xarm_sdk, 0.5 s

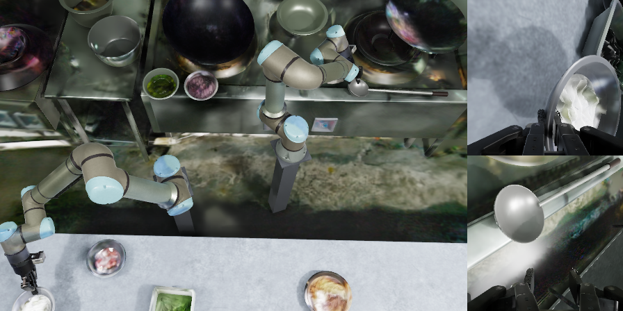R 187 -702 184, -40 -36 -84, -65 -53 54, 45. L -314 959 107, -60 5 -80, -79 7 61, 11. Camera -880 293 1920, 44 -15 -89, -32 -95 0
right.set_servo_cartesian([187.1, -702.1, 184.1, 147.6, -1.4, -49.8])
right.set_gripper_position(434)
left.set_servo_cartesian([-313.8, 959.3, 107.2, 142.8, -0.2, -94.8])
left.set_gripper_position(105)

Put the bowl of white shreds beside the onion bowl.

right.set_servo_cartesian([187.2, -701.9, 184.0, 147.6, -1.4, -49.8])
right.set_gripper_position(440)
left.set_servo_cartesian([-300.8, 964.6, 155.4, 142.7, 0.1, -95.8])
left.set_gripper_position(0)
